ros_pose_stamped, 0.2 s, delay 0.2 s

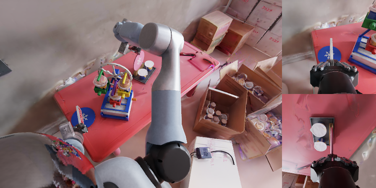R 634 -568 169, 19 -46 -87, 92 39 0, 6. L 416 -21 129, 68 -18 -71, -26 -97 0, 11. Camera -22 -100 883, 44 -33 -83, -59 -81 0
right_pose: {position: {x: 0.6343, y: -0.5676, z: 0.1691}, orientation: {x: 0.531, y: 0.807, z: -0.145, w: 0.216}}
right_gripper: {position: 0.0060}
left_pose: {position: {x: 0.4156, y: -0.0215, z: 0.1285}, orientation: {x: 0.917, y: -0.119, z: 0.378, w: 0.050}}
left_gripper: {position: 0.0109}

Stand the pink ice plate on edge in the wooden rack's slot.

right_pose: {position: {x: 0.6336, y: -0.5686, z: 0.1589}, orientation: {x: 0.531, y: 0.807, z: -0.145, w: 0.215}}
right_gripper: {position: 0.0000}
left_pose: {position: {x: 0.4154, y: -0.0216, z: 0.1286}, orientation: {x: 0.917, y: -0.118, z: 0.378, w: 0.050}}
left_gripper: {position: 0.0000}
